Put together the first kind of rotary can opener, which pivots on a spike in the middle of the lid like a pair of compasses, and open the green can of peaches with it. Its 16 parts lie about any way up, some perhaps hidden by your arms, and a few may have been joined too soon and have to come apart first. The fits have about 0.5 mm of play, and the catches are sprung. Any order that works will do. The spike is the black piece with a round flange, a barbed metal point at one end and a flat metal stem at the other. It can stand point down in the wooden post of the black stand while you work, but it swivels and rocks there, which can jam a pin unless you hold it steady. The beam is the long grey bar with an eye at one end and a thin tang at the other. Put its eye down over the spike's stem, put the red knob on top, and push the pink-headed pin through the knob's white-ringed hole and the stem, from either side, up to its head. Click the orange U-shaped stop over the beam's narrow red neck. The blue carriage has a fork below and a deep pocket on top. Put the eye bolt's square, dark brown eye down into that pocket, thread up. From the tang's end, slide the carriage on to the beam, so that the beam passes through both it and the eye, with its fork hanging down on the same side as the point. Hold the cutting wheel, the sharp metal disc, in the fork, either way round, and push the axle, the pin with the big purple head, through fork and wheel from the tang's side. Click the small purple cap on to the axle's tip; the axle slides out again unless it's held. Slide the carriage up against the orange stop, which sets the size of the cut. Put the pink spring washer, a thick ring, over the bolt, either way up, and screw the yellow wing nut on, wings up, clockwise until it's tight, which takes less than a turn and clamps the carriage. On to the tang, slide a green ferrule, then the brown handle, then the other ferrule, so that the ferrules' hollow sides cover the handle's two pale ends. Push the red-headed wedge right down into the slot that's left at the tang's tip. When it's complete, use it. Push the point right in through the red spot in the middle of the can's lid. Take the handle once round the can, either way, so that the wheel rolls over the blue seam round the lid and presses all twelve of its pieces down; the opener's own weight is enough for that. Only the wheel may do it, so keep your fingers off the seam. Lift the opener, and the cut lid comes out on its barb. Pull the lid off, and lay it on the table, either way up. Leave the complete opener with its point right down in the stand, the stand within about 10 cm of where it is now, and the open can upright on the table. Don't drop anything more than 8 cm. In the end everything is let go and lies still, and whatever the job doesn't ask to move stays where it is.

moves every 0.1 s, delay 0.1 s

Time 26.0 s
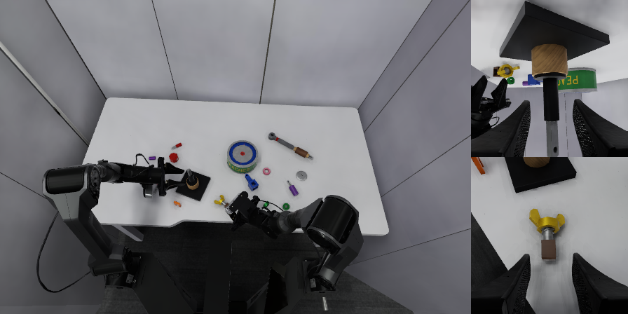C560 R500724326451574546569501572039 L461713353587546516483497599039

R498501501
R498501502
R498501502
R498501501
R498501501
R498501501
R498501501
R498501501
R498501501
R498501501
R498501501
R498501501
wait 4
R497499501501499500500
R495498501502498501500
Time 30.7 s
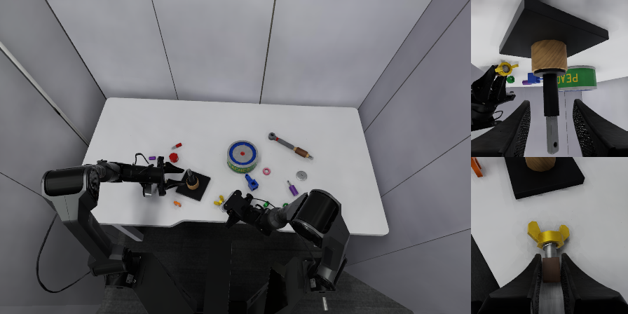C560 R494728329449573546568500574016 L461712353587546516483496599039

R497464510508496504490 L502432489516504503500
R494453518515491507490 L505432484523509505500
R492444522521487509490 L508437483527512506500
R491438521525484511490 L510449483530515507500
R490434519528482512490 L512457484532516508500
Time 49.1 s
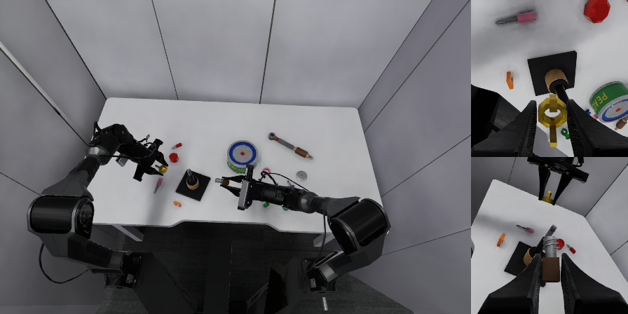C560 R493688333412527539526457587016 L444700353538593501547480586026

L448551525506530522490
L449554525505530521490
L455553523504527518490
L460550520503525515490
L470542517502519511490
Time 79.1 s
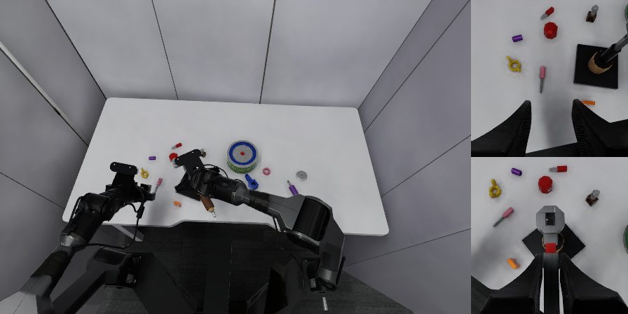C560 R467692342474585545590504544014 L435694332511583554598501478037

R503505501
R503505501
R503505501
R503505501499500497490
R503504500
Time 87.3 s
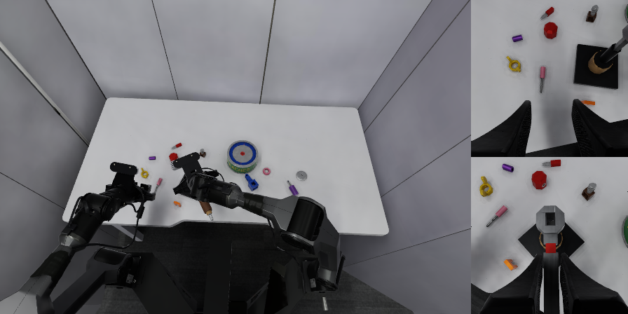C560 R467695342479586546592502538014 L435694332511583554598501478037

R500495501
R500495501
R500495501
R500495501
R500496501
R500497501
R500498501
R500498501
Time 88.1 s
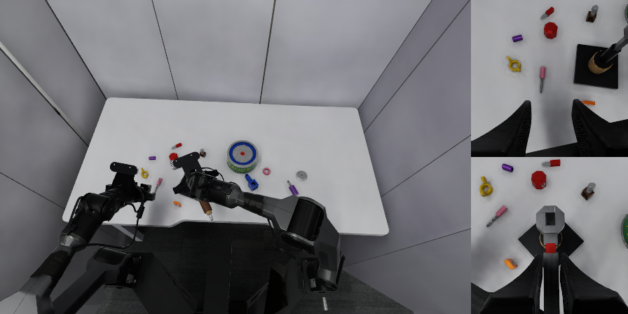C560 R467694342480586546592501538014 L435694332511583554598501478037

R500498501
R500498501
R500498500
R499498500
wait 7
R500501500
R500503500
R500504500
R500506500
R500507500
R500509500
R500508500
R500507500
R499506501
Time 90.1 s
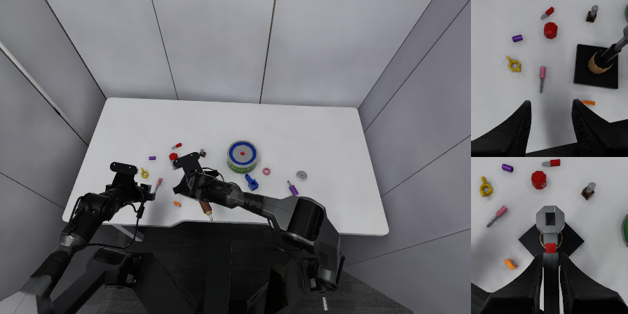C560 R467695342480586546593502538014 L435694332511583554598501478037

R499506501
R500505500
R500505500
R500505500
R500505500
R500505500
R500505500
R500505500
R500505500
R500504500
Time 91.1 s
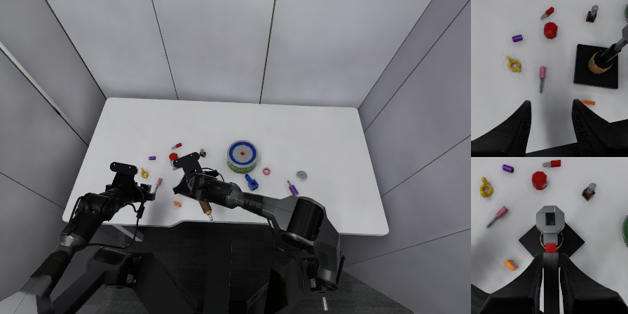C560 R467695342479586547592502538014 L435694332511583554598501478037

R501504500
R501504500
R501504499
R501504499
R501504499
R501504499
R501504499
R501504499
R501504499
R501504499
R501504500
R501504500
R501501499
R502498499
R502495499
R502493499
R502493499
R501494500
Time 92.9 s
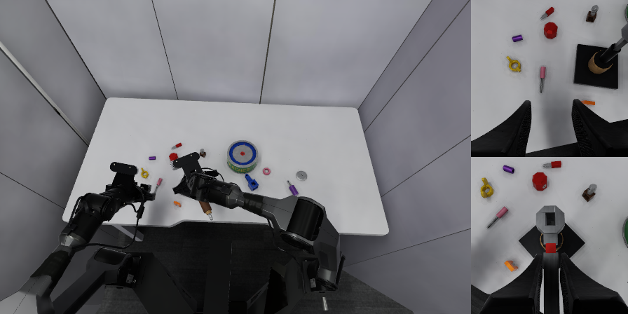C560 R466695342479586547592502538014 L435694332511583554598501478037

R501494500
R501494500
R500494500
R500494500
R500494500
R501494500
R501494500
R500494500
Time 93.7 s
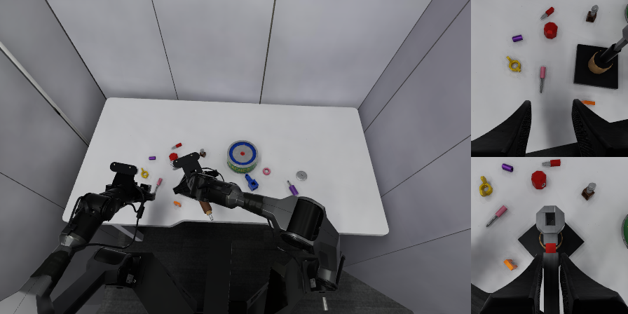C560 R467695342480586546592501538014 L435694332511583554598501478037

R500494500
R500494500
R500494501
R500494500
R499495501
R499495501
R499495501
R499495501
R499495500
R499495501
R499495500
R499496501
R499496500
R500496501
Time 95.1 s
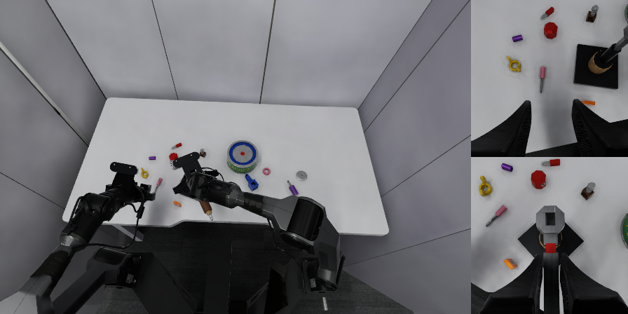C560 R467695342480586546593501538014 L435694332511583554598501478037

R500496500
R500496500
R499496500
R499496500
R500496501
R500496501
R499496500
R498497500500501500490
R498497500
R498497500
R499499499
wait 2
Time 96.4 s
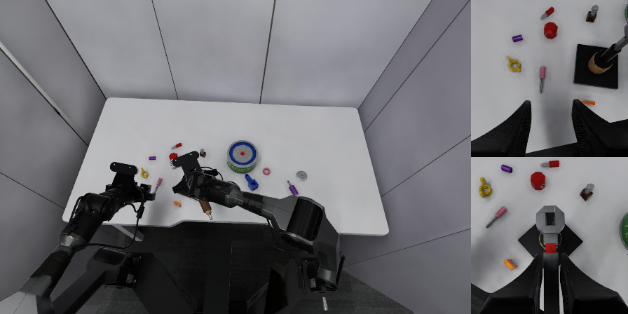C560 R467694342481586546593501537014 L435694332511583554598501478037

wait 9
R500501500
R500502500
R500504500
R500505500
R500506500
R500507500
R500508500
R500508501
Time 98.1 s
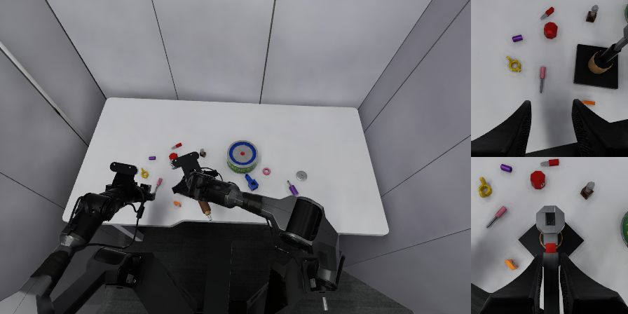C560 R467695342481587546593501536014 L435694332511583554598501478037

R499506501
R500506500
R500506500
R500505500
R501505500
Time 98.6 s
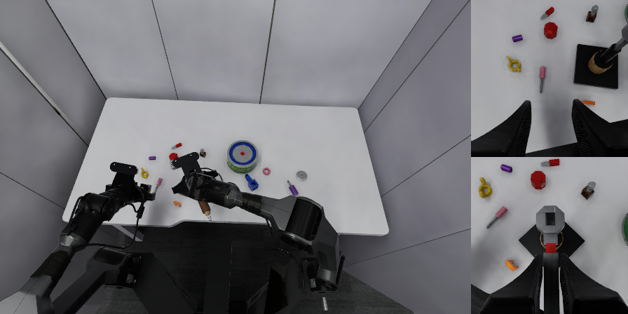C560 R466695342480586546593502536014 L435694332511583554598501478037

R501506500
R501506500
R501505500
R501505500
R501505500
R501506500
R501506500
R501505500
R501505500
R501505500
R501505500
R501505500
R501505500
R501505499
R501505499
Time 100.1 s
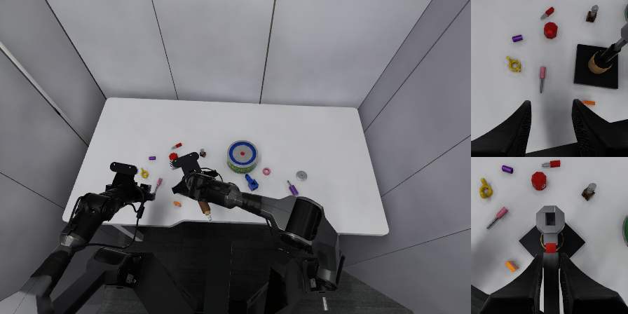C560 R466695342480586547593502537014 L435694332511583554598501478037

R502505499
R502504499
R502504499
R502504499
R502505499
R502501499
R502498499
R502495499
R502492498
R502493499
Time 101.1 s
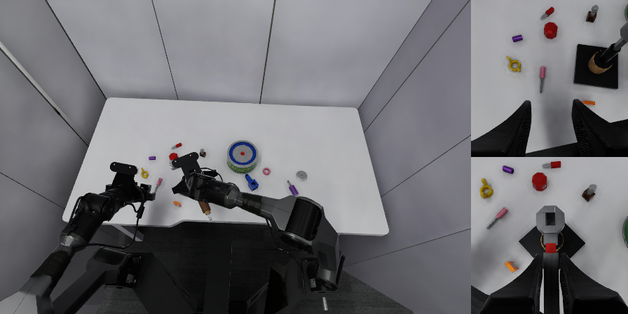C560 R466695342480586547593501538014 L435694332511583554598501478037

R501493499
R500493500
R500493500
R500493500
R500493500
R500493500
R500494500
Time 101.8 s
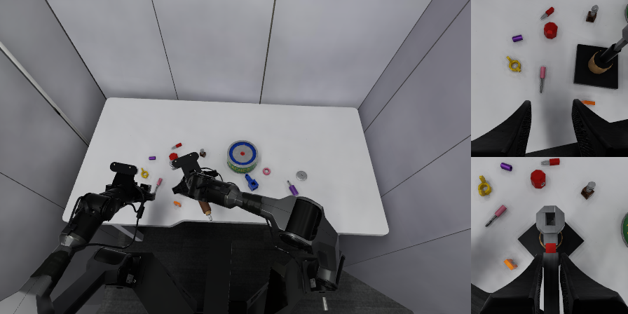C560 R467695342481587546593501537014 L435694332511583554598501478037

R499494501
R499495501
R499495501
R499496501
R499496500
R499496501
R499496501
R499496501
R499496501
R499496501
R499496501
R499496500
R500497500
R500498500
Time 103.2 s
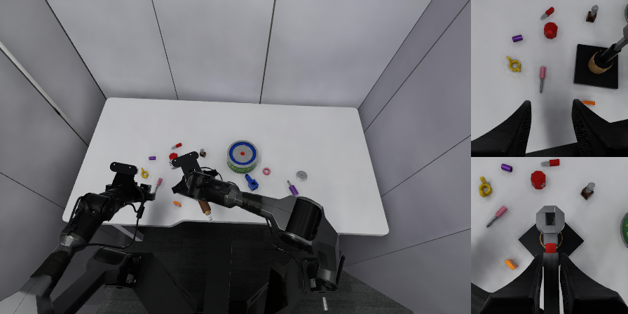C560 R466694342481587546593501537014 L435694332511583554598501478037

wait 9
R500502500
R500503500
R500504500
R500506500
R500507500
R500508500
R500508500
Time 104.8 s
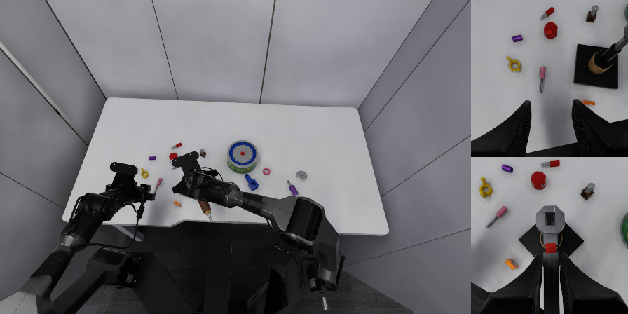C560 R466694342481587546593501537014 L435694332511583554598501478037

R500509500
R500508500
R500507500
R500506500
R500506500
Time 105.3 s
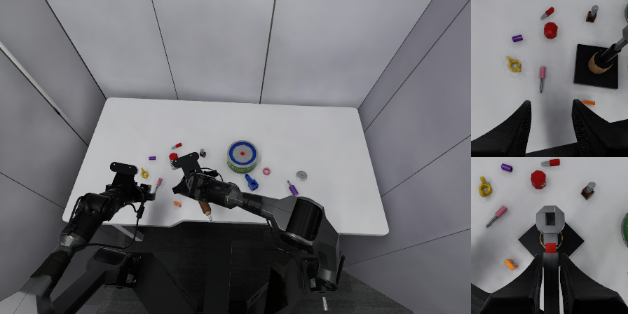C560 R467695342480586546593501537014 L435694332511583554598501478037

R500505500
R500505500
R501504500
R501504500
R501504499
R501504500
R501504500
R501504500
R501504499
R501504499
R501504499
R501504500
R501504500
R501504500
R501504499
R501504499
R501504500
R501504500
R501504500
R501504499
R501504499
R501500499
R501497499
R501494499
R501492500
R501492499
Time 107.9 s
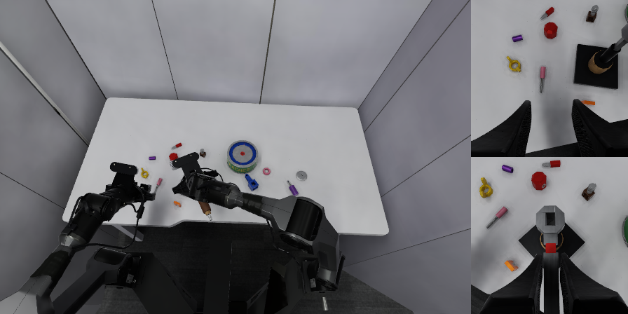C560 R466695342480586547593501537014 L435694332511583554598501478037

R500492500
R499493500
R499493500
R499493500
R499493500
R499493500
R499493500
R499493500
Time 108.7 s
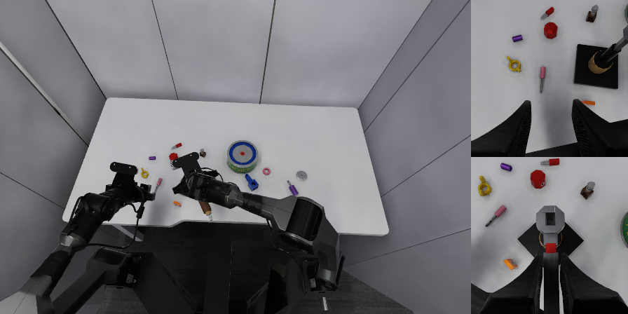C560 R467695342481587546593501537014 L435694332511583554598501478037

R499494500
R499496500
R499497500
R500498500
hold
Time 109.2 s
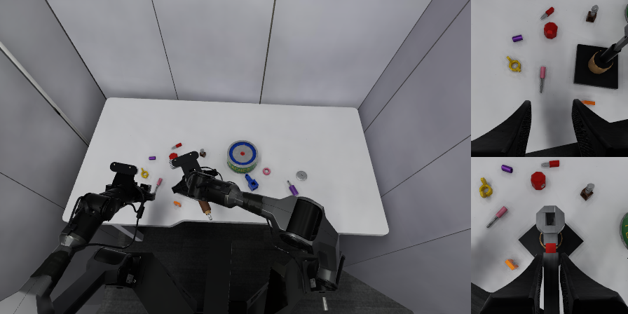C560 R467694342481587546593501537014 L435694332511583554598501478037

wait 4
R500500500
R500502500
R500503500
R500505500
R500506500
R499507500
R499507500
R499507501
R499506501
R499505501
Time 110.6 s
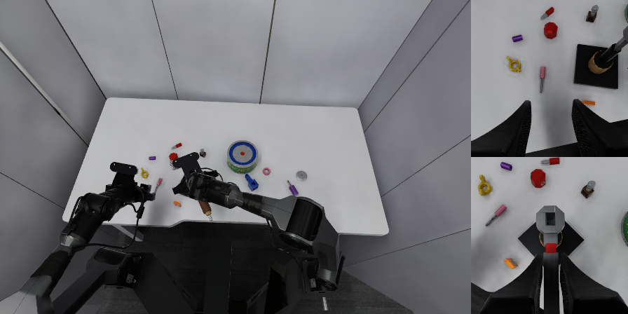C560 R467695341481587546593501537014 L435694332511583554598501478037

R499505501
R499505501
R499505501
R499505501
R499505501
R500504500
R500504500
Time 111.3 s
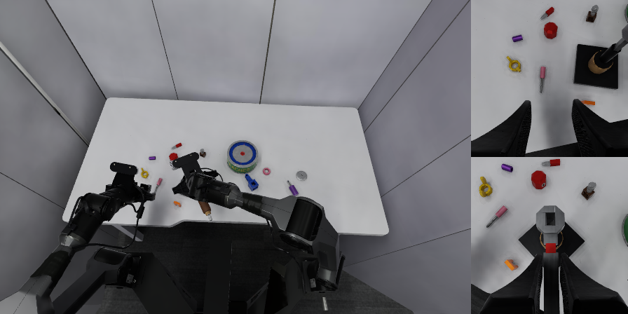C560 R466695342480586546593501537014 L435694332511583554598501478037

R501504500
R501504499
R501504499
R501503499
R501504499
R501504499
R501503499
R501504499
R501504499
R501504499
R501504499
R501504499
R501503499
R501503499
R501503499
R501503500
R501501499
R501498500
R501496499
R501494500
R501493500
R501491500
R500491500
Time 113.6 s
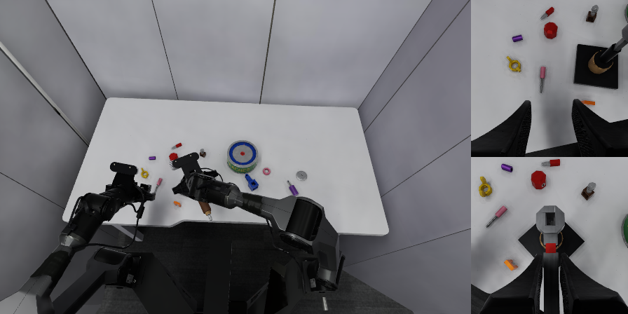C560 R466695342480586546593501537014 L435694332511583554598501478037

R500491500
R499491501
R499492501
R499492501
R499492501
R499492501
R499492501
R499492501
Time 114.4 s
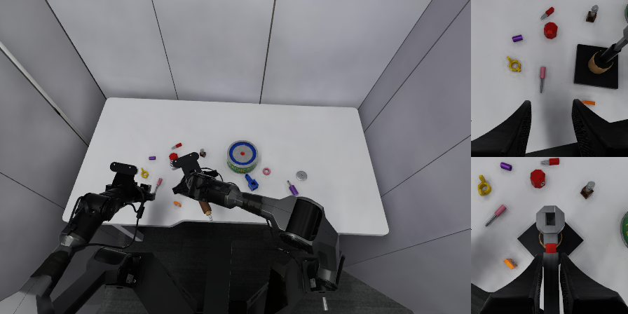C560 R467695341481587546593500537014 L435694332511583554598501478037

R499494500
R500495500
R500495500
R500495500
R500495500
R500495500
R500496501
R499496500
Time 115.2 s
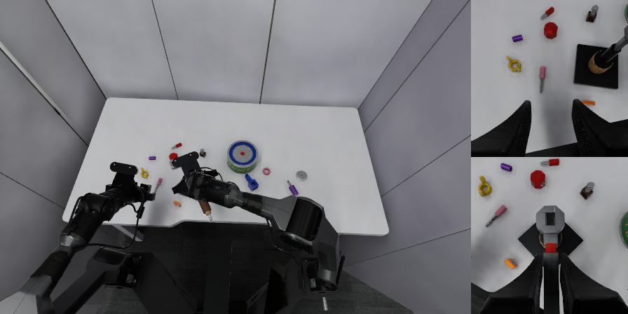C560 R467694341481587546593500537014 L435694332511583554598501478037

R499497500
R500497500
R500497500
R500497500
R500497500
R500497500
R500497500
R500497500
R508492500500496500490 L507491502498503500495
R517488499499492499490 L514482505495505500495
R534485496497485497490 L527473510490510502500
R546486496496480497490 L537471514486513503500
R553491492497475499490 L545481518482516505500
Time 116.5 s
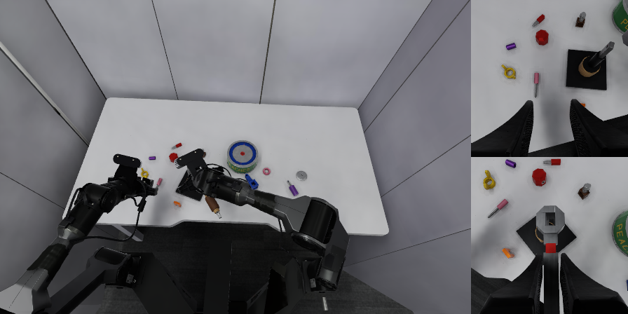C560 R471689340478588543590500544014 L438688334514584552596501473033

R555495489498473501490 L548490522480517507500
R549504488501475503490 L549507525479516510500
R543509488503478504490 L550520526479516511500
R531513491504484504490 L543529523482514510500
R523514494504488504490 L535534520484513510500
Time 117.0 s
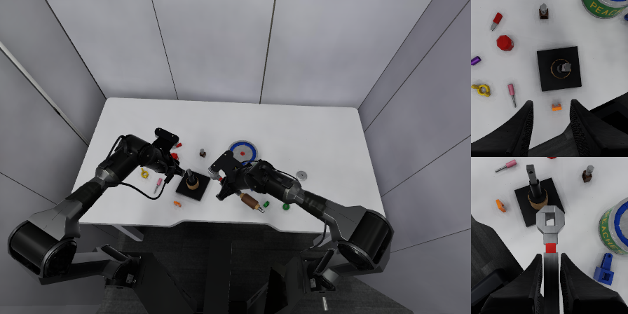C560 R495687333464589530568502574014 L459687344511597522587501451033

R512510498503494503490 L525531515488510508500
R505505501502498503490 L519527511491508506500
R500502503 L510516505494505504500
R500502503 L505508501497503502500
R500502503 L503503498
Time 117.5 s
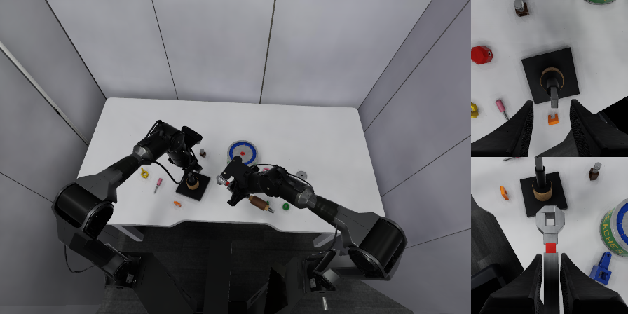C560 R499690331459587529561502580014 L467698349505600509582501442033

R501503503 L502501498
R501503502 L502501498
R501503502 L502501497
R501503503 L502501497
R500502503 L502501497
R500502503 L501501498
R500502503 L501501498
R500502503 L501501498
R500502503 L502501499
R501503502 L502501499
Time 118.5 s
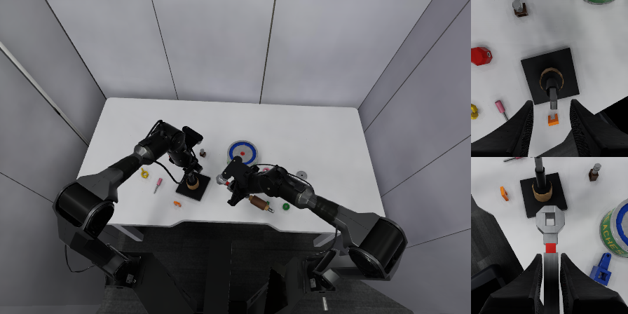C560 R499689332459586529561502579014 L468698349505600508581501442033

R501503501 L501501499
R501502500
hold
L501501499
L501501499
hold
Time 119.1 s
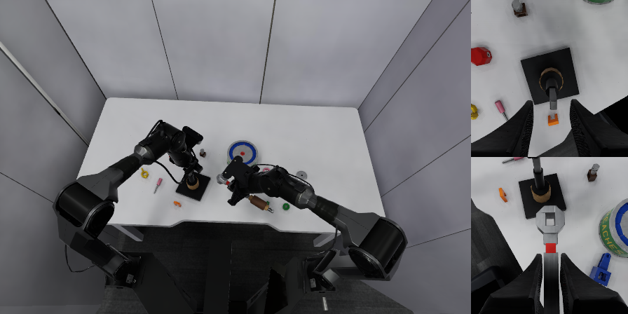C560 R499690332459586530561502579014 L468698349504600508581501442033

hold
hold
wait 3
L500506499498500501500
L500512499496499502500
L500515499495499502500
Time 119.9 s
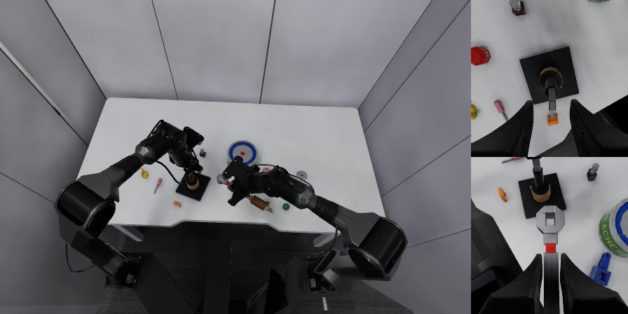C560 R499690332459586530562502579014 L468699348504600507581501441033

L500514499495499502500
L500512499496499502500
L500508499
L500507499498498500500
L500507499498499500500
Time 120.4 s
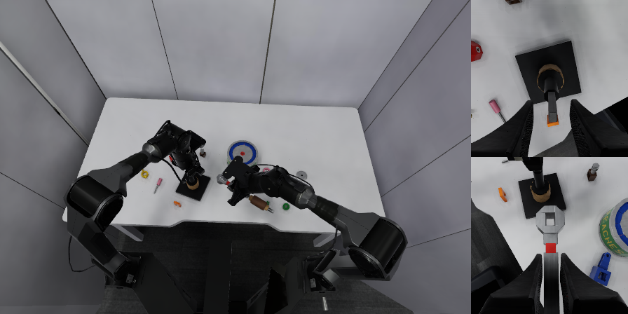C560 R499690332459586530562502579014 L468705348500600501581501441033

L500509499497499501500
L500510498497498501500
L500506499498498500500
L500503499
hold
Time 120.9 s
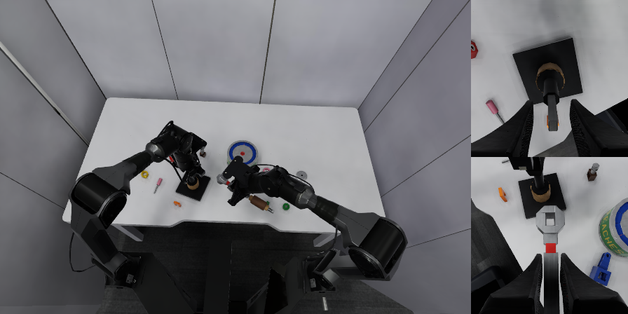C560 R499690332459586530562502579014 L468707347498600498581500441033

hold
L500501500499498500495
L500501500499498500495
L500500500499498500494
L500499500500499499494
L500499500500499499494
